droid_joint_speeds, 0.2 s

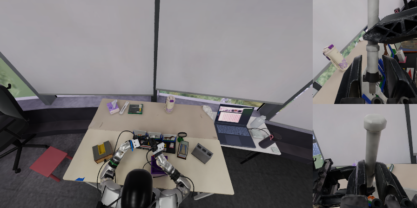R joints -34 -40 34 -27 55 0 -22, 342 -11 241, 80 53 26, 59 -77 -25, 12. L joints -38 34 -15 -11 -17 9 -36, 349 7 213, 49 -87 0, -76 -42 -50, 27. Camera -56 -62 1019, 67 3 -74, 8 -100 3

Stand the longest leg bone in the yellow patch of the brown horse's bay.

[0.00, 0.00, 0.00, 0.00, 0.00, 0.00, 0.00, 1.00, 0.49, 0.35, 0.38, -0.28, -0.26, -0.17, -0.22, 0.66]
